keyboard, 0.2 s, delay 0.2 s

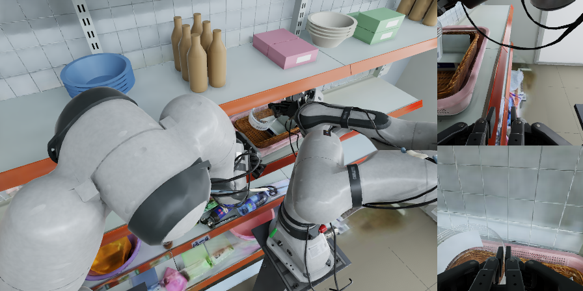R 229 662 867, -60 37 71, 76 -2 65, 7. L 159 730 597, 72 57 41, 49 0 -87, 25. Camera 839, 0 72 69, 100 0 0

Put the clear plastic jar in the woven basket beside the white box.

R> a4 f20 w5 k4 q1 l3 x7 L> x1
